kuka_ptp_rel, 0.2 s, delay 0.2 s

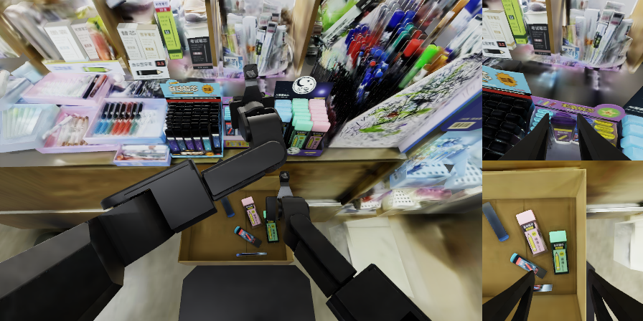R joints 1 5 32 -79 -13 -31 53, 436 -101 204, 34 0 -94, 0 -100 0, 57. L joints 34 0 -64 80 12 74 -42, 638 15 478, 90 19 -39, 21 -98 0, 29. Torso joints 0. Base. Camera 218 25 882, 50 0 -86, 0 -100 0

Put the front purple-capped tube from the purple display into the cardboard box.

R: PTP_REL {A1 1.22, A2 1.14, A3 0.05, A4 -4.26, A5 1.31, A6 -0.92, A7 0.77}
R: GRIP(57.9)
L: PTP_REL {A1 -3.25, A2 0.00, A3 1.01, A4 2.91, A5 -11.34, A6 0.19, A7 -11.12}
L: GRIP(23.7)
